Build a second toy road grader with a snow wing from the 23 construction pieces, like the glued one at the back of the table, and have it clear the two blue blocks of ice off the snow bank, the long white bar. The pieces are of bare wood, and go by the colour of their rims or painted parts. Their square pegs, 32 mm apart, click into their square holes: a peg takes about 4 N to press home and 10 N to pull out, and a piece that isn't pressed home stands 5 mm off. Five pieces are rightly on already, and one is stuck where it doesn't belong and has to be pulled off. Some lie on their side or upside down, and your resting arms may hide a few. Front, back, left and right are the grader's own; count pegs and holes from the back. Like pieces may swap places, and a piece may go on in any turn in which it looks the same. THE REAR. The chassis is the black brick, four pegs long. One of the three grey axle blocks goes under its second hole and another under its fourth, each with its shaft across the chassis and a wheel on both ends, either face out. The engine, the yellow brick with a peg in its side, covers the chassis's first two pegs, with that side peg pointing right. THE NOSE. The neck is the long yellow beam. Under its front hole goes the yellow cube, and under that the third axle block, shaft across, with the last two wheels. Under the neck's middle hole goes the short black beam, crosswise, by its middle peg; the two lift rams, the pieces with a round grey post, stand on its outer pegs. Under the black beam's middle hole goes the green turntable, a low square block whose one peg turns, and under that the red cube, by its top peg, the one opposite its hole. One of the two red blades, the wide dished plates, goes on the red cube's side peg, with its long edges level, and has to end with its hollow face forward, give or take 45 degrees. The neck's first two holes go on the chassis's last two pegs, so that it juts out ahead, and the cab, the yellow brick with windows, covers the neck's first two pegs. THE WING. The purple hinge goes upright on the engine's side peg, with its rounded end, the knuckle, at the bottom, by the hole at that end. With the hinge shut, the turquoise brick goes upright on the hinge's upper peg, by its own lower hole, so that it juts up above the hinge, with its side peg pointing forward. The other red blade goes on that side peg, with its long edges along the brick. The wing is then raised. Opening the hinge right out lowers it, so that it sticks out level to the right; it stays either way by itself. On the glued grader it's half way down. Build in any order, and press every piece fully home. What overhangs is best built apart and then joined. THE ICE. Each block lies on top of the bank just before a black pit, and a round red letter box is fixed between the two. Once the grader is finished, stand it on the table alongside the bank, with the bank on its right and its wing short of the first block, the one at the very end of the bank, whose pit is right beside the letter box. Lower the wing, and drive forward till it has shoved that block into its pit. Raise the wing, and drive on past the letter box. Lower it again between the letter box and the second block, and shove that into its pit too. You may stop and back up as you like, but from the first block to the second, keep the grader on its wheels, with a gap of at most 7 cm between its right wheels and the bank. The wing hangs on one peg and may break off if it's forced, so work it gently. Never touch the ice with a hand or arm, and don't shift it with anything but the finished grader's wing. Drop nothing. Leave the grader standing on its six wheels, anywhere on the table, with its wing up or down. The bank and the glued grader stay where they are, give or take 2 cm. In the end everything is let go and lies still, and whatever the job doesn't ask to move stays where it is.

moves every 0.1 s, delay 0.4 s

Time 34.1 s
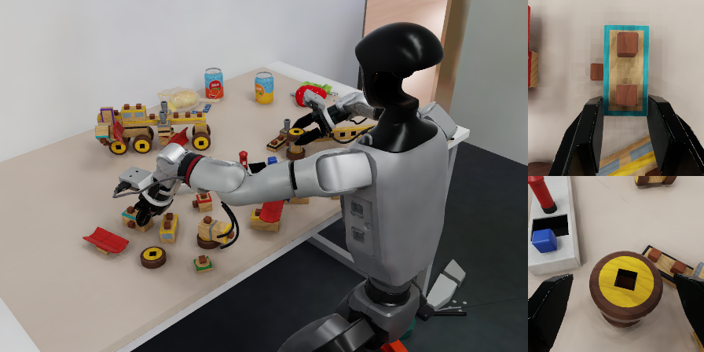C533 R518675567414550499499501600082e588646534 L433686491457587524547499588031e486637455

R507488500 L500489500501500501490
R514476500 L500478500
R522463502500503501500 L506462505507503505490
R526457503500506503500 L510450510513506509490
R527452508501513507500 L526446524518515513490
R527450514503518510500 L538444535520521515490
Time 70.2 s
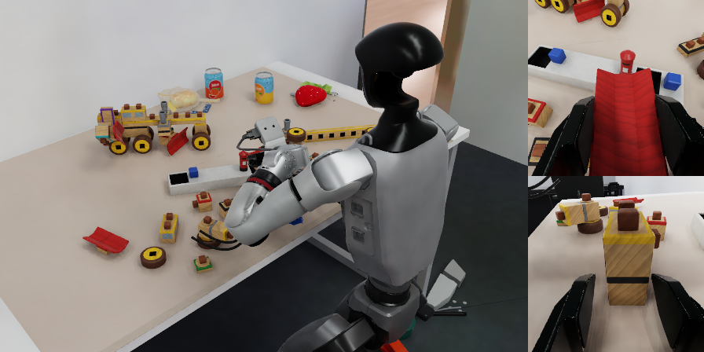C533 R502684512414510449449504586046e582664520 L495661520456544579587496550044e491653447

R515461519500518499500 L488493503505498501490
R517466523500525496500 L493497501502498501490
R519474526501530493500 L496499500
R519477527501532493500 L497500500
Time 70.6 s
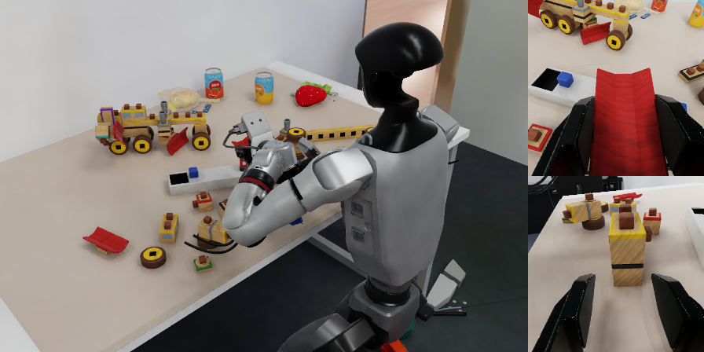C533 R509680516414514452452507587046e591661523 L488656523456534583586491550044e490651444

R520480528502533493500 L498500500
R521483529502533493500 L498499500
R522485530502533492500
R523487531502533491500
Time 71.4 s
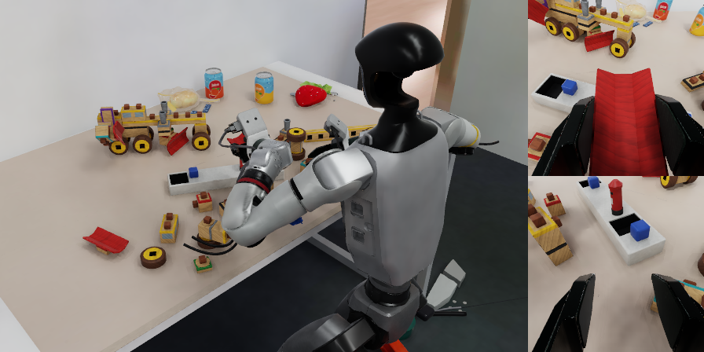C533 R526674535411541519524507597046e612650522 L486655523454532583586490551044e490651444

R502508514501511500500
R496509512501505501500
R494502510503503502500
R495496507502502503500
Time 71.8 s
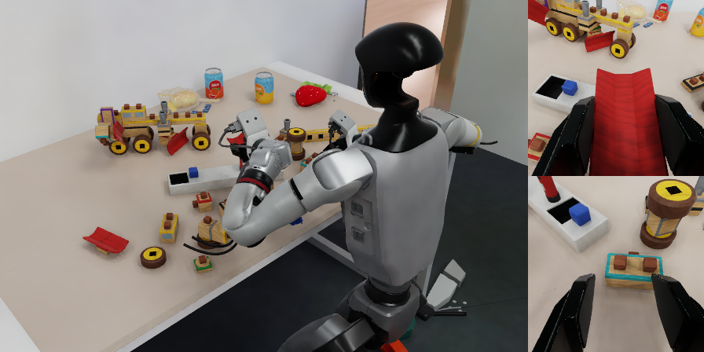C533 R534676544427551546554501584046e612649522 L486655523454532583586490551044e490651444

R497492505502501503500
R497491505502501503500
R497491504502501504500
R497491504502501504500
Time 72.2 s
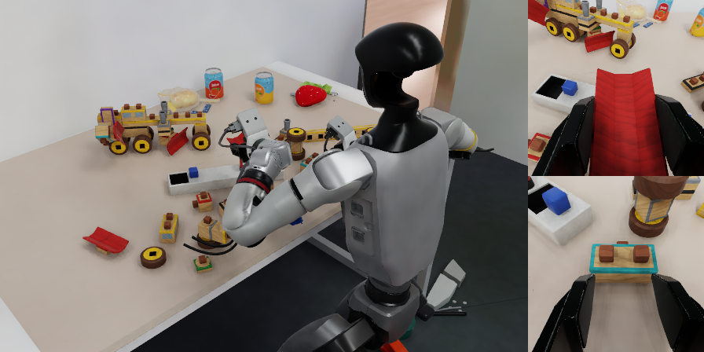C533 R534681546432553550559500581046e610652521 L486655523454532583586490551044e490651444

R497492504502501503500
R498495502
R499496501
hold
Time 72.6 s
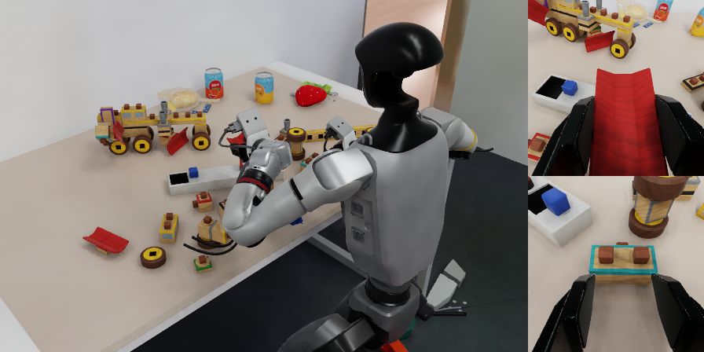C533 R534680546432553550559499581046e610652522 L486655523454532583586490551044e490651444

hold
hold
hold
R500501500500500500533
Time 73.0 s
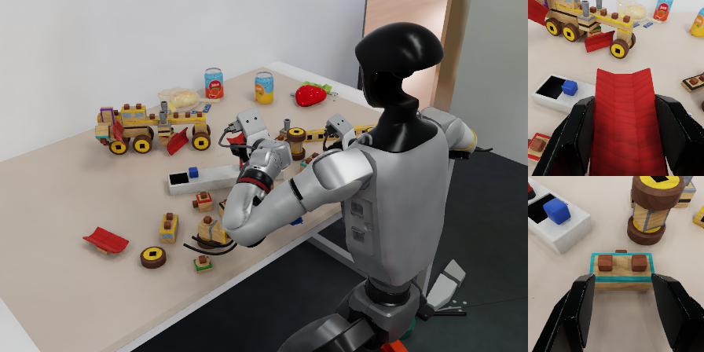C533 R533679547431551551559500581046e610652522 L486655523454532583586490551044e490651444

R500500500500500500533
R495510504500500500519
R490519508
R488524511
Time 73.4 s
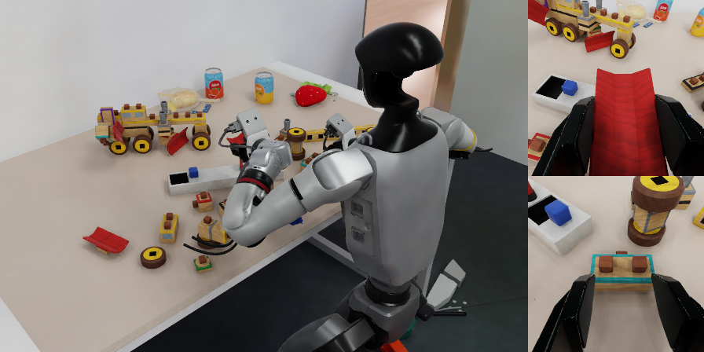C533 R533678547430550551559500581053e610653522 L486655523454532583586490551044e490651444

R489523511
R492518508
R494514506
R497508503
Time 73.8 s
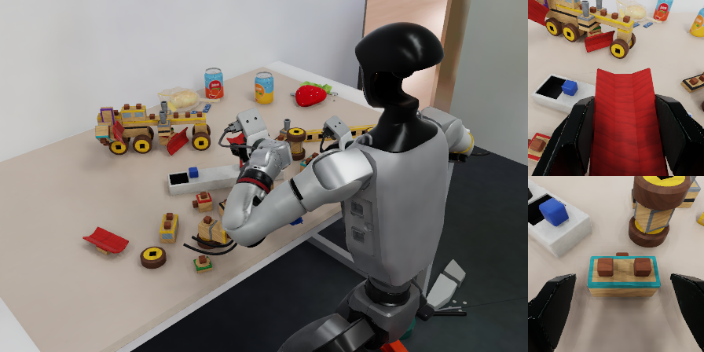C533 R531682548430550552560500580078e608655521 L486655523454532583586490551044e490651444

R498504501
R498501499
R498501499
hold
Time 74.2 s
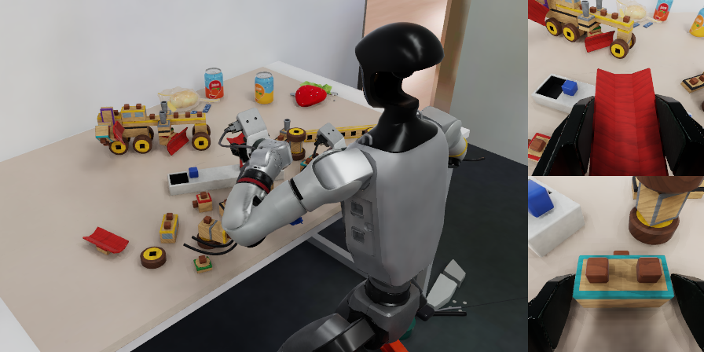C533 R529687551431550552560500580078e605658521 L486655523454532583586490551044e490651444

hold
hold
hold
hold
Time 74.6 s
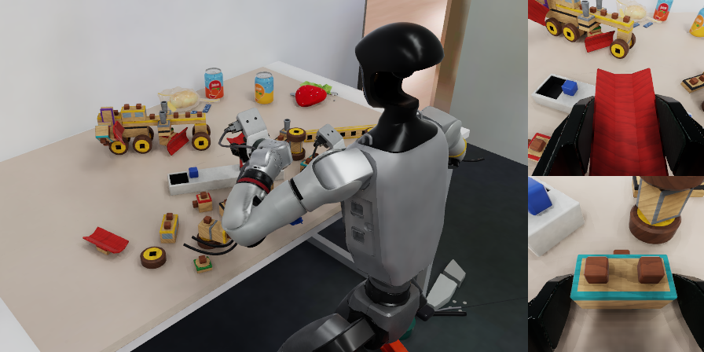C533 R528688551431550552560500580078e604658521 L486655523454532583586490551044e490651444

hold
R500500500499501500472
R500500500499501500472
R500500500500501500484
R501500500500500500487
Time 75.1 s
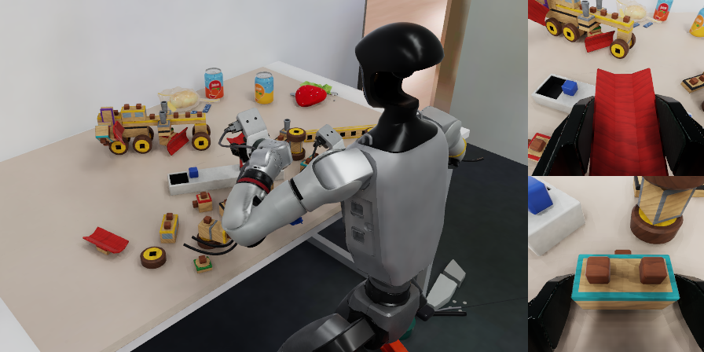C533 R528688551431550552559499580078e604658521 L486655523454532583585490551044e490651444

R501500500500500500487
R501500500500500500487
hold
hold
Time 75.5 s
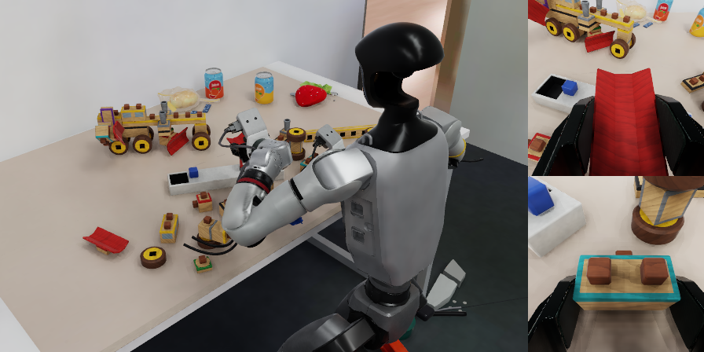C533 R528688551431550552560500580063e604658521 L486655523454532583585490551044e490651444

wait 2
R500491500 L509497500505506499490
R499481500 L519493499509512498490
R495477500508494504490 L531487498515519497490
R491477500515489509490 L538482498519523497490
R489477500523485512490 L542480498522525497490
R488476498526483513490 L544478498523526497490
R491477496526483513490 L545478497523527496490
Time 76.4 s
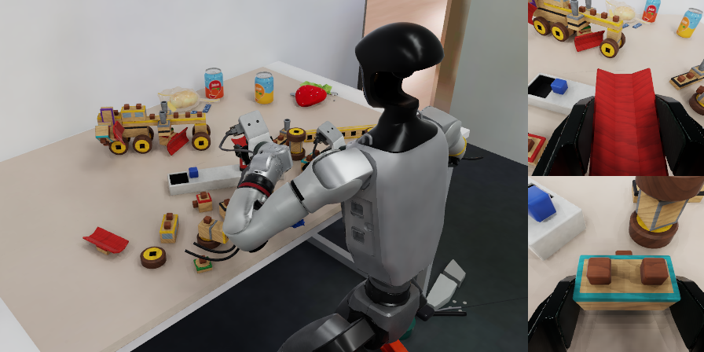C533 R528685551431550552559499581063e605657522 L490655523463528588589484543044e491652440

R493477494525484512490 L546479496522527496490
R497477489526483512490 L545482496521527496490
R499476486527482513490 L544484495521527497490
R505476480529480514490 L541487494519525497490
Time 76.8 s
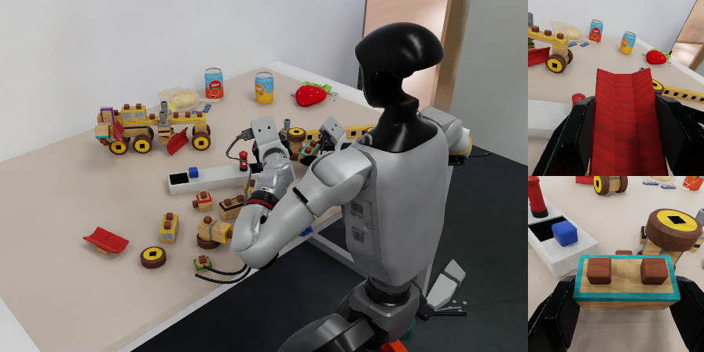C533 R525677551417527548546486588063e608656521 L504649522492506599596472510044e495656433

R508475476529479515490 L539490494517523496490
R514475470529479515490 L533493495514520497490
R518474468529480516490 L529494496512517497490
R521477467527482514490 L522500500507511498490
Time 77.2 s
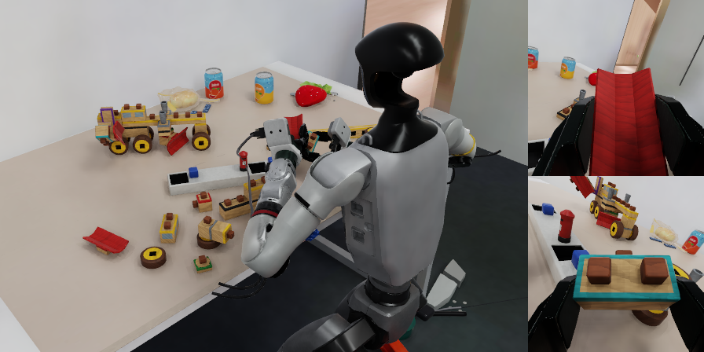C533 R524669548406501534532465588063e609656519 L519642521523479595591470471044e499660433

R521480468524483513490 L517506504503506499490
R519483473520487510490 L511506504
R517486478516489509490 L507504501
R513490484512492507490 L505501499
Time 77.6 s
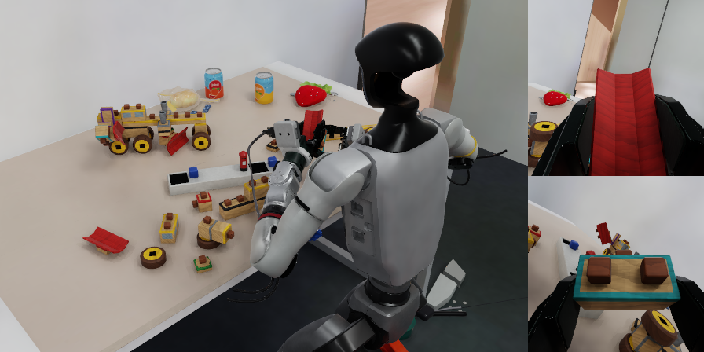C533 R529660538403476506520440578063e610656518 L529638520541462583581473447044e503665438

R510493489508494505490 L504500498
R505496494504497503490 L504500498
R502498498 L504500498
L503500499
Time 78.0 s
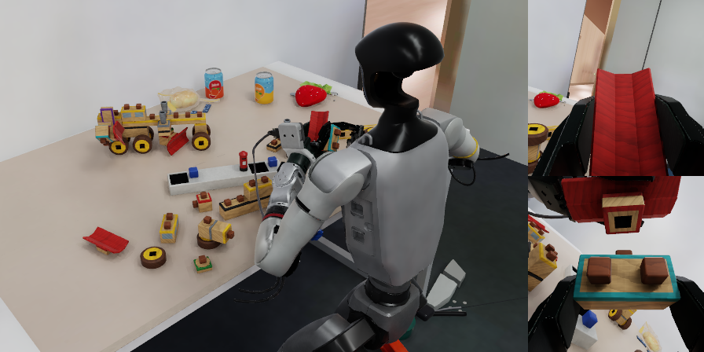C533 R535654528408466483516425564063e611656517 L532640522543461581580474445044e504666440

L503499499
R501500502
R501500502
R501500502
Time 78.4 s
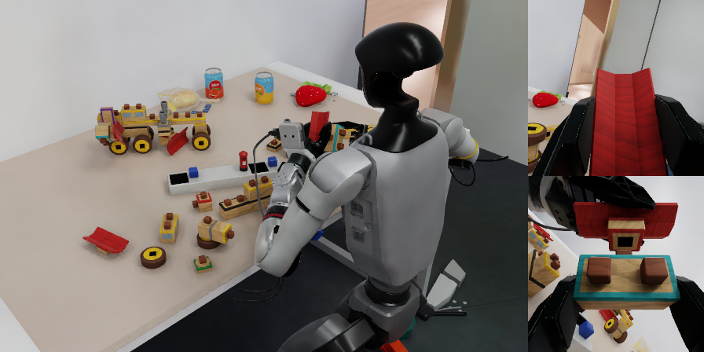C533 R536653526410464477516422560063e611657517 L532640522544461581579474445044e504666440

hold
hold
hold
L502503501
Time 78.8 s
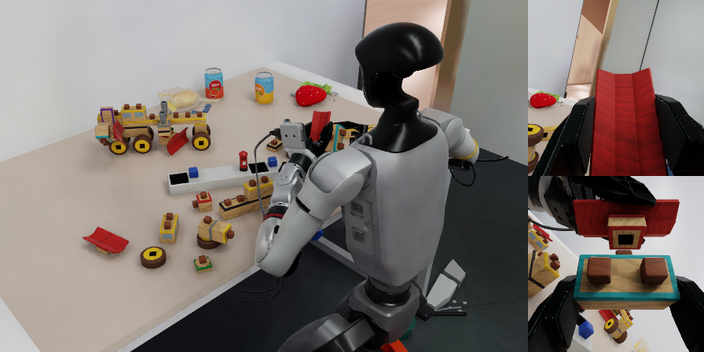C533 R536653526410464477516422560063e611657517 L533640521544460580579474444044e504666440

L503505502499499500490
L503506503
L502506503
L502505503
L501504503
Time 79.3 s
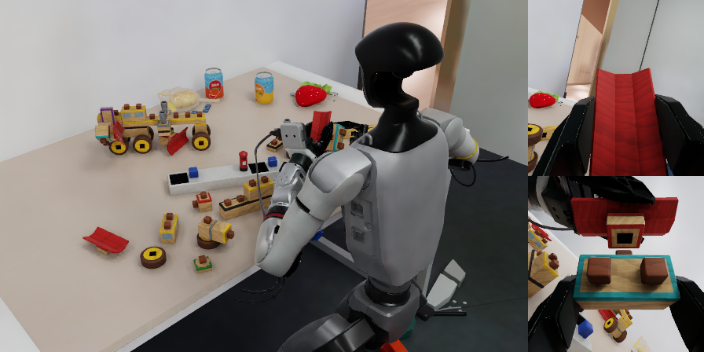C533 R537653526410463478517422561063e611657517 L534640522544460580578474444044e504667440

L500503502
L500502501
hold
hold
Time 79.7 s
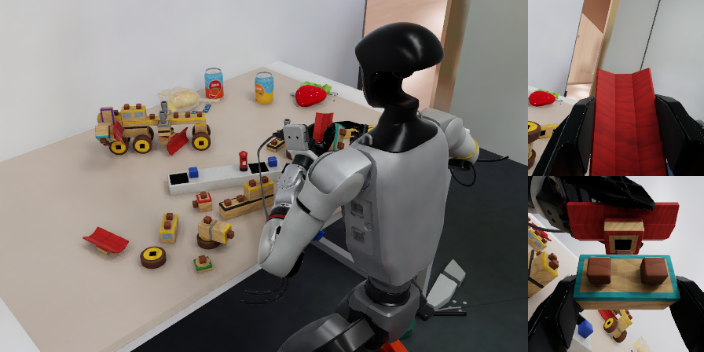C533 R537653526410463478517422561063e611657517 L535641522544460581579473444044e506667441

hold
hold
hold
L500500502
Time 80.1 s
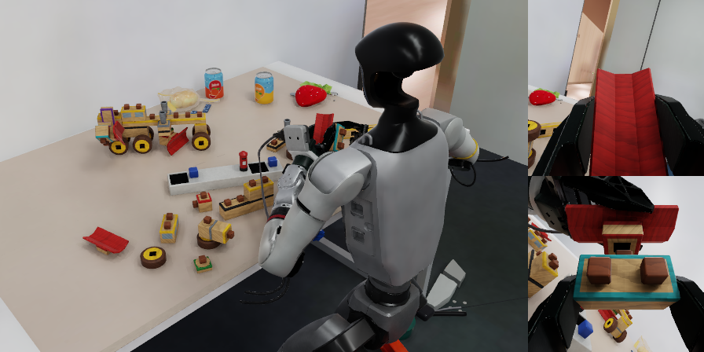C533 R537653526410463478517422561063e611657517 L535642523544461581579473445044e506668441

L500500503
L501501503
L501501502
L502501501
L502500501
L502500501
L501501502
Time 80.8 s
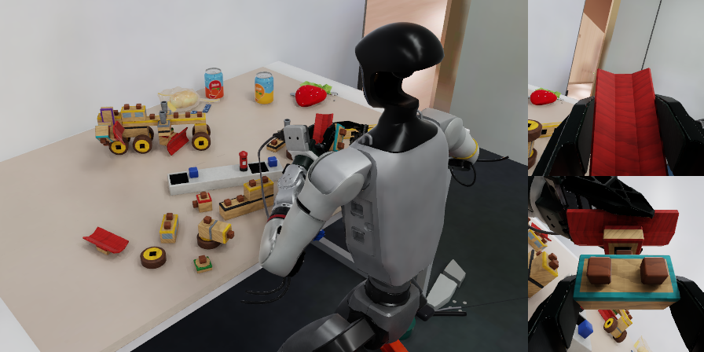C533 R537653526410463478517422561063e611657517 L535642523543461581579473445044e506668441

L502501502
L502501502
L501501501
hold
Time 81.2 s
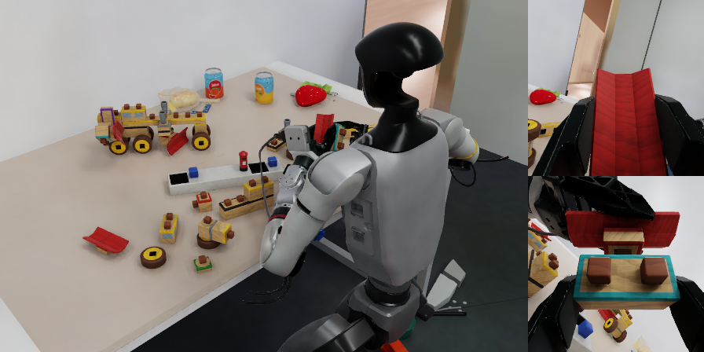C533 R537653526410463478517422561063e611657517 L535643524543461581579473445044e506668442

hold
hold
R500498498500499501490 L502504502499500502490
R500495497500498502490 L504508503497500502490
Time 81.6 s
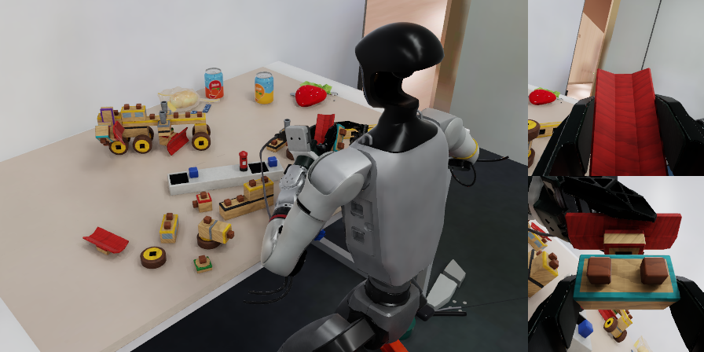C533 R537653526410463478517422561063e611657517 L536643524543461581579473445044e507668442

R500493496500498503490 L506511504496501502490
R500492494500497504490 L507513504495501501490
R500491494501497504490 L507515504494501503490
R500490493501496504490 L506514503492501504490
R500491494501497504490 L505512502494503502490
R500491494501497504490 L504513502494505499490
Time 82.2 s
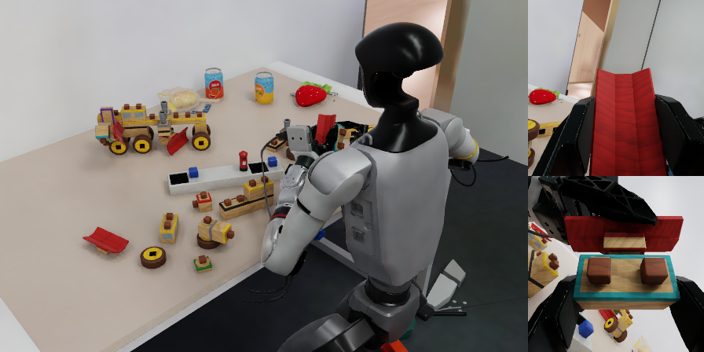C533 R537653526410463478517423561063e611657517 L537644525544461581579474445044e507668443

R500493494501497504490 L503514502496503498490
R500492493501496504490 L503513501498500498490
R501491493501496504490 L504512500497498501490
R501490493501496504490 L505512501496498504490
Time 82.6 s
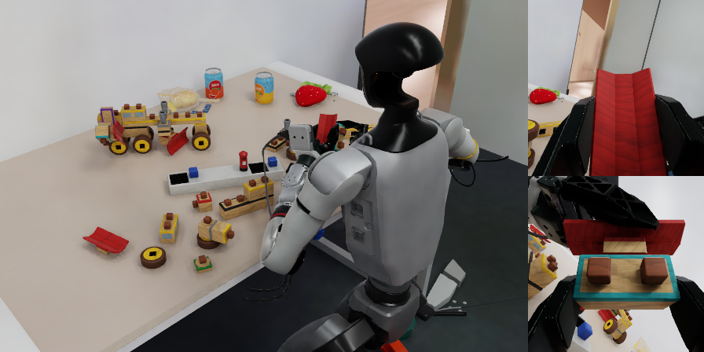C533 R537652526410462478517423561063e611657517 L537643525544462581580475445044e507668443

R501492493501497504490 L506512501494501504490
R500492494501497504490 L505513502493503502490
R500497498500499502490 L502507502495503500490
R500502501500501499490 L499501501498501499490
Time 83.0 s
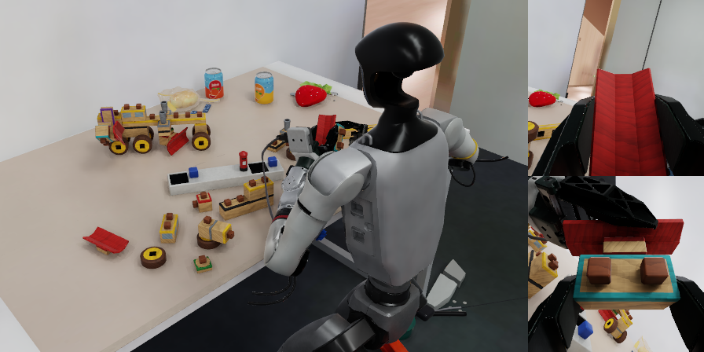C533 R536652526410463478517423561063e611657517 L537644525542459581580475445044e508669443

R501504503500501498490 L498499500499500499490
R501505504500502497490 L497495500501499499490
R500505503 L497496500
R500504503 L497496499
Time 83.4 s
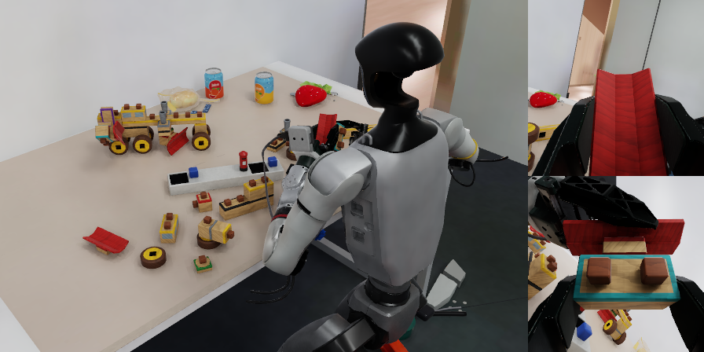C533 R536652526410462478517423561063e611657517 L537643525543460581580476445044e508669443

R500504503 L497497499
R500504503 L497497499
R500505503 L497497499
R500505503 L497497499
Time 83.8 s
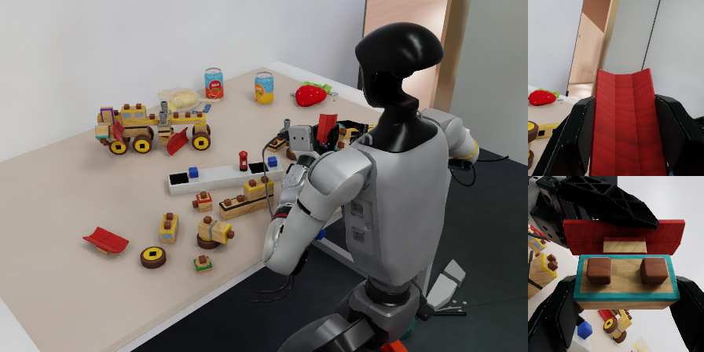C533 R537652526410462478517423561063e611657517 L537643525544461581580475445044e508669444

R500504503 L497497500
R500504503 L497497500
R500503503 L498496499
R500503503 L498496499
R500503503 L498496499
R500502503 L498496499
R500502502 L498496500
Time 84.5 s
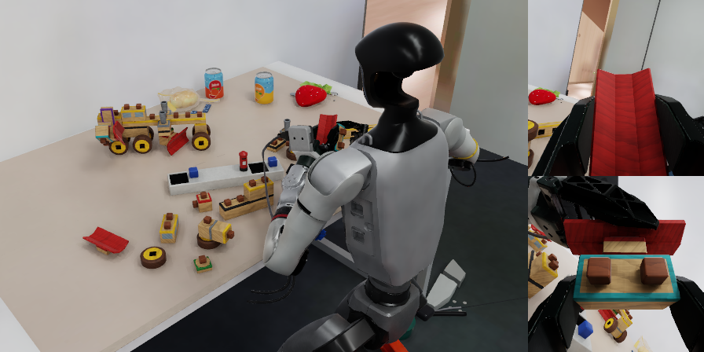C533 R537653526410463478517423561063e611657517 L537644525544461581580475445044e508669443

R500502502 L498496500
R500502503 L498496500
R500502503 L498496500
R500502503 L498496500
R500502502 L499496500
R500502502 L499496500
R500500501500501500516 L499498500501500500490
R500499500500500501516 L500501500500500500490
R500498499500499501512 L503503500
R500497497 L507507501497503501490
R499497497 L507507501497503501490
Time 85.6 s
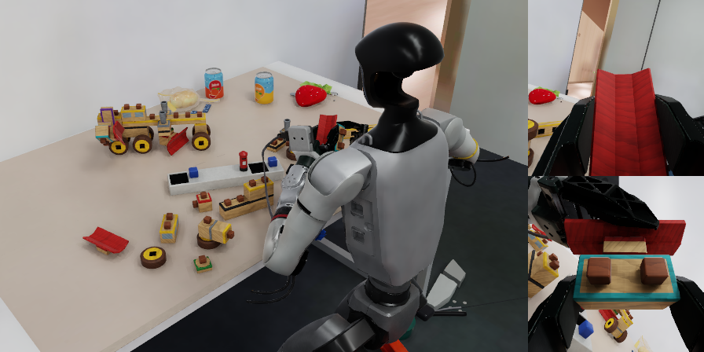C533 R537653526409464478517422561065e611657517 L537643525543461581580475445044e508669443

R499497498 L507507501497503501490
R499497498 L506507501497502501490
R499497498 L506507501497502501490
R499498498 L505505501
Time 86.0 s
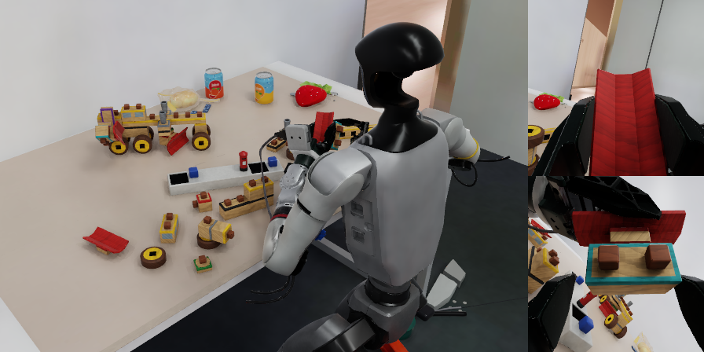C533 R537653527409464479516422561078e611657517 L535642525541459581581476446044e507669443

R500499498 L503504501
L502502500
hold
hold
hold
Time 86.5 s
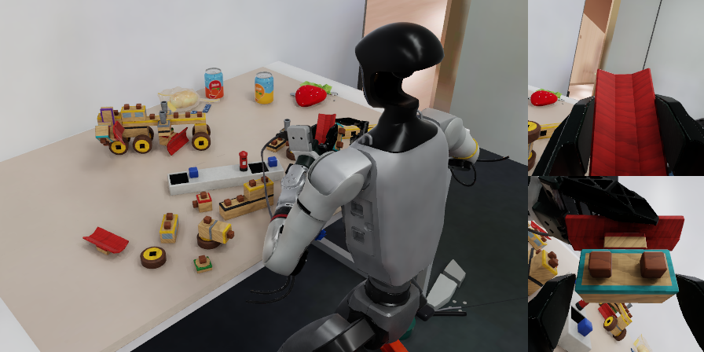C533 R537653527409464478517422561078e611657517 L537643525543461581580475446044e507669443

hold
R513505503 L500500500
R526511507
R529500514502503500500 L485502493497496500490
R526485517503506501500 L471503485494493501490
R506479526508513502500 L453501475491488501490
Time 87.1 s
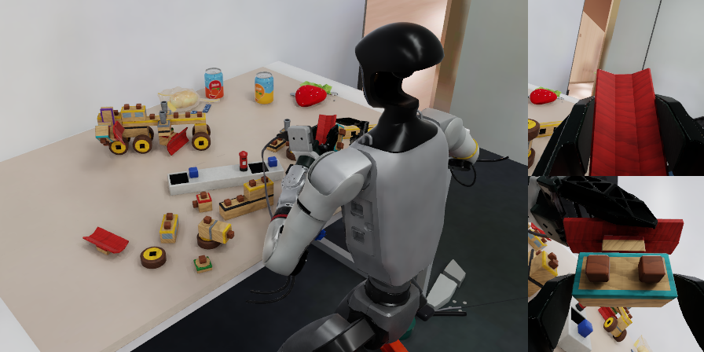C533 R537653526410463478517423561078e611656517 L537644525543461582580474446044e507669443

R489479534512519505500 L444497471490486500490
R481488537513521505500 L438495467489484500490
R483496533513519502500 L437492467489484500490
R488499526510514501500 L436490465490483500490
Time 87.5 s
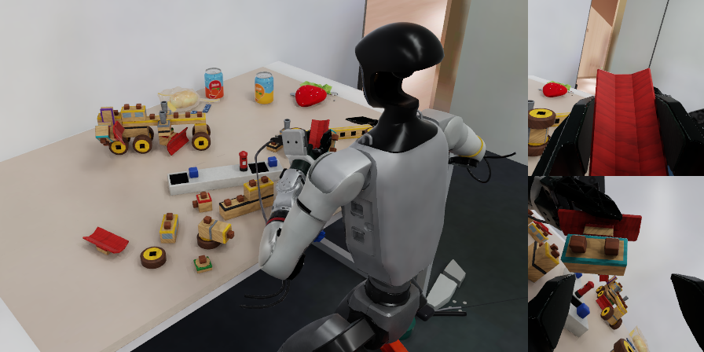C533 R545653530409464481518421559078e614655516 L531646522539467586584474452044e505666437

R492500521508512500500 L436488465491483501490
R496500512504507500500 L436487463491483502490
R499500507502504499500 L434485463491482503490
R500498504 L434484461491481504490e516468480
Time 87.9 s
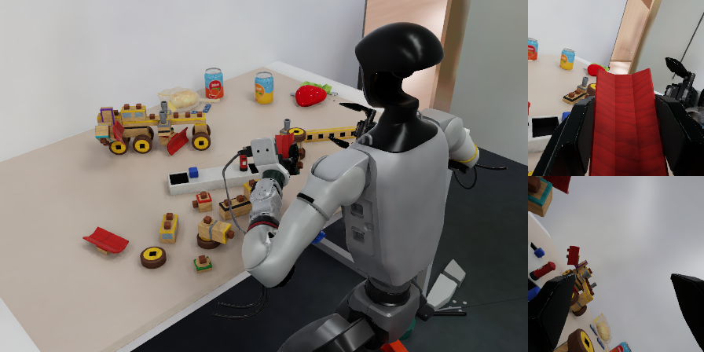C533 R540648541408460495534416542078e611658516 L510648510522485596591468474044e501652420

R500498503 L434482460492482506490e518483484
R500498502 L437485457490482506490
R500497502 L438489454488482505490
R500498502 L440491451487482505490
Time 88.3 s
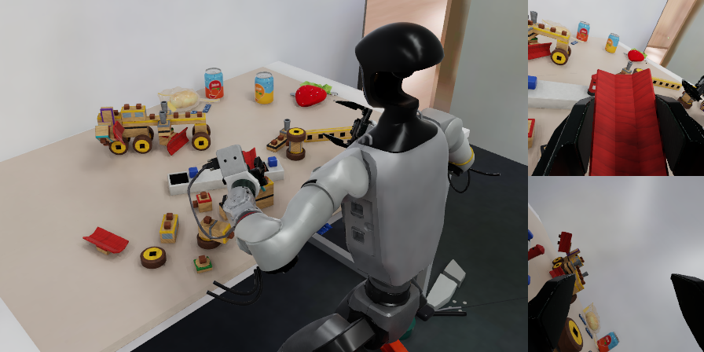C533 R538649545408461500537414536078e609659516 L489650495502503600594465499044e503634408

R500498501 L441492449487481505490
L443495445486480504490e503496498
L445498443486480504490e500497500
L447503440486480504490
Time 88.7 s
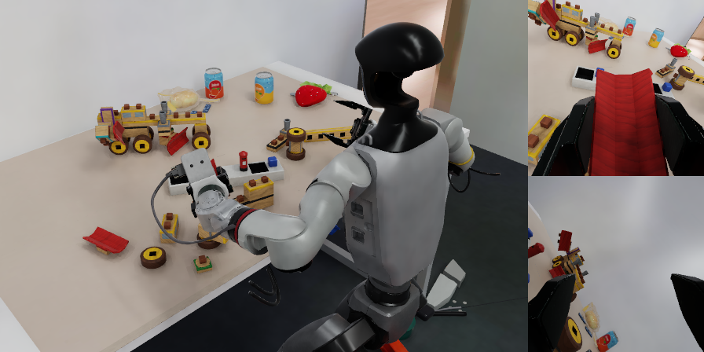C533 R538649545408461500536414536078e609659517 L469648480482518597593471523044e509629404

L449507439485480504490
L452513439485481504490
L454519439486481504490
L460529445488483503490
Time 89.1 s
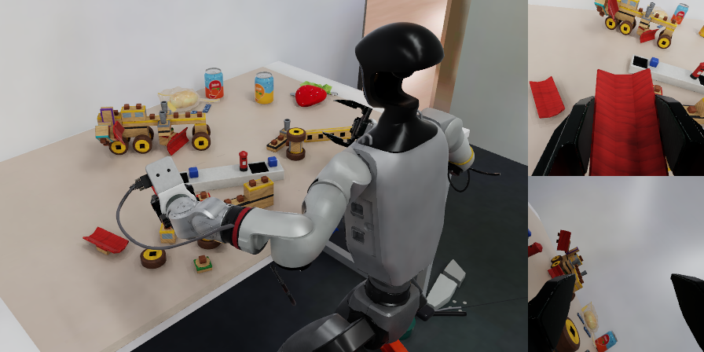C533 R538648545408461500537414535078e609659517 L451648462462532587587480546044e510627403

L465536451489485503490
L478541465491490502490
L488543474493493501490
L495535483495496501490
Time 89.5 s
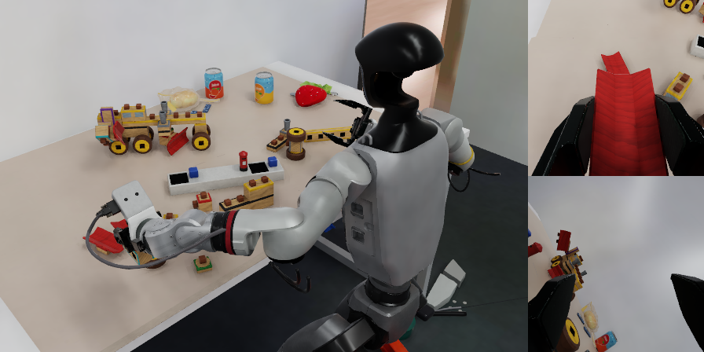C533 R538648545408461500537414535078e609659517 L436655443444544570576492565044e506626405

L497526486495497501490
L497512488496498501490
L497502491497498501490
L496497492
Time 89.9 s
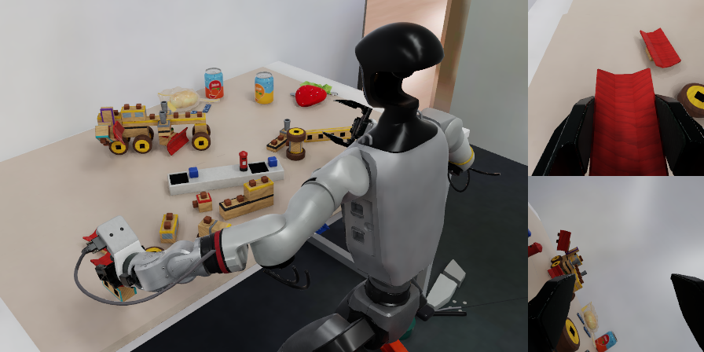C533 R538648545408461500537414535078e609659517 L429669435437547562569497572044e502632409

L496496493
L495494494
L496494494
L497495495
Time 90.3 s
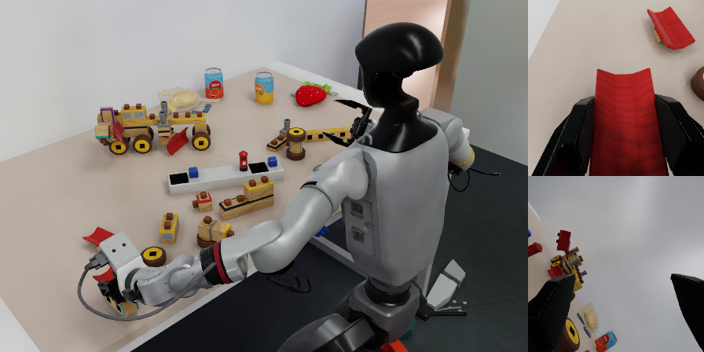C533 R538648545408461500537414535078e609659517 L429675433437549560568498573044e501636410

L497496497
L498497499
L499498500
hold
